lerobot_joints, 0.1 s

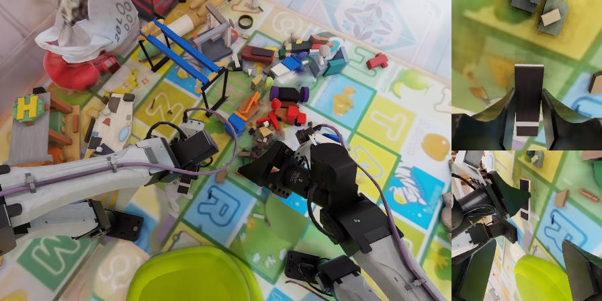R joints 33 63 38 -16 -24 56, 197 -67 162, 36 72 -59, -3 -63 -78, 79. L joints -49 90 50 -37 -16 -47, 200 116 40, 34 2 -94, 1 -100 -2, 30. Camera 95 -19 697, 26 6 -96, 21 -98 0
{"right_j1.pos": 33.0, "right_j2.pos": 62.6, "right_j3.pos": 37.9, "right_j4.pos": -16.1, "right_j5.pos": -24.2, "right_j6.pos": 55.8, "right_grip.pos": 91, "left_j1.pos": -48.6, "left_j2.pos": 90.2, "left_j3.pos": 50.2, "left_j4.pos": -37.3, "left_j5.pos": -16.0, "left_j6.pos": -46.8, "left_grip.pos": 34}

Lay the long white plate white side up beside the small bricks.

{"right_j1.pos": 33.0, "right_j2.pos": 60.5, "right_j3.pos": 32.8, "right_j4.pos": -6.4, "right_j5.pos": -28.5, "right_j6.pos": 60.3, "right_grip.pos": 92, "left_j1.pos": -45.1, "left_j2.pos": 80.4, "left_j3.pos": 50.7, "left_j4.pos": -39.6, "left_j5.pos": -9.8, "left_j6.pos": -45.5, "left_grip.pos": 23}
